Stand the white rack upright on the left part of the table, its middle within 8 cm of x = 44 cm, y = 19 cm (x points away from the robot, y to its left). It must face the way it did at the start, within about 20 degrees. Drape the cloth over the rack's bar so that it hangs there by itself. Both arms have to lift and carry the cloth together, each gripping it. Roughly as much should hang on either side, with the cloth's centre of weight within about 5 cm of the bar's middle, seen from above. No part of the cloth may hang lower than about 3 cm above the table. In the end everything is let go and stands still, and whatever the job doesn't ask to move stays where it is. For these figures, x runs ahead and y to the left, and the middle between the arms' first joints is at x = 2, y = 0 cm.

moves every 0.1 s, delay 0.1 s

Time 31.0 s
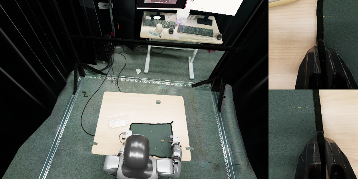C556 R588820343507572569600499491009e568757279 L496819351504572569600501493009e476766282

R498505495 L501504495
R498504495 L501503496
R498504495 L500503496
R498504495 L501503496
R498504496 L501503496
R498504496 L501503496
R498504495 L501503496
R498504495 L501503496
R498504496 L501503496
R498504495 L501503496
R498504496 L501503496
R498504496 L501503496
R498504495 L501503496
R499493499499500501491 L498492500
R499481503500500501491 L495480503500500500491
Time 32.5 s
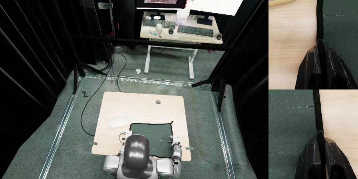C556 R588820343507573568600499491009e568757278 L496819351504573569600501493009e476766281

R498471506504500500491 L494470506503500497491
R498463512508500497491 L494462512509499493491
R499450520516500494491 L495451519516499488491
R499442524521500493491 L495444522519499485491
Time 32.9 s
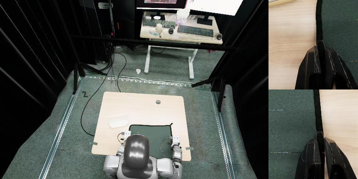C556 R585816340506575566600499492009e568757272 L494814348508574567600498491009e473766278

R499434524522501493491 L494436522520500482491
R498429525523501493491 L492431523520501480491
R497426524522501493491 L490429522520502479491
R497426522522501493491 L490429521519503479491
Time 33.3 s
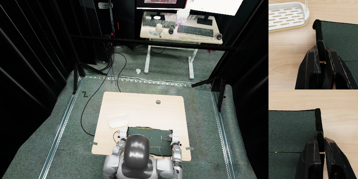C556 R584800343511562577599494491009e567756266 L492798352523560577597480487009e468764274

R495425521522501494491 L488429520519503479491
R494425521522501495491 L486429519519504480491
R488425522522499498491 L479429518519503482491
R483425523522497501491 L473428518520502485491
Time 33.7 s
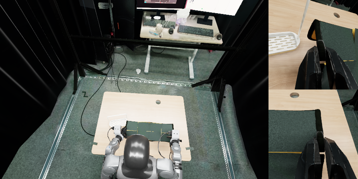C556 R581780348514547587599491489009e567756264 L489778356539540583589460477009e463763274

R474430527521493507491 L465433518519498493491
R469436528519491511491 L460438517518494500491
R466450526515489513491 L458451515515490506491
R466460524513489512491 L458461513513487509491
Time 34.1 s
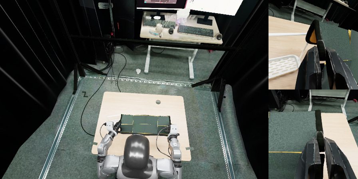C556 R571763357502533594600502497009e567757270 L479761361541524588586458471009e457762277

R471469520511491510491 L463469510510488509491
R470474521509491510491 L463472510509487511491
R466478522508490510491 L460476510508486513491
R470480520507491508491 L464478509508487512491
